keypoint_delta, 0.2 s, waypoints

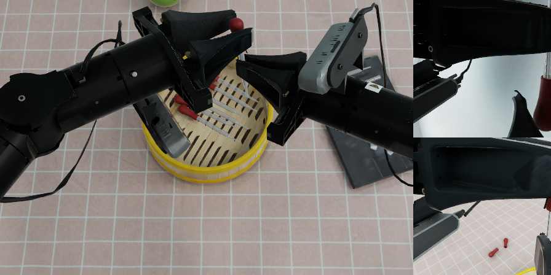R 35 535 282, -85 20 49, 52 19 83, 5. L 14 487 297, 88 9 47, -48 26 84, 28. Camera 865, -2 94 35, 100 2 0

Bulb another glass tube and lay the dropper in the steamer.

R499499500501506500495504492 L500499501499498501502494493
